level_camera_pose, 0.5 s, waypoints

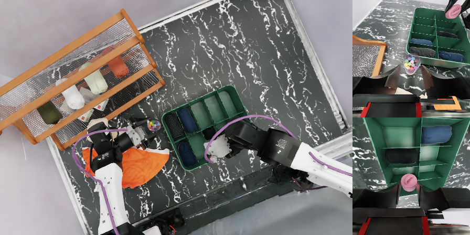R 190 775 -26, -38 92 2, -37 -17 91, 43. L -91 811 -4, 81 28 51, 54 -3 -84, 63. Camera 898, 0 100 4, 100 0 0
R548694243462592502463483591043 L477703249581528551554497416063

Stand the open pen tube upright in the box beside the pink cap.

R550697242467595500460487591000 L478699249581528552554498416064
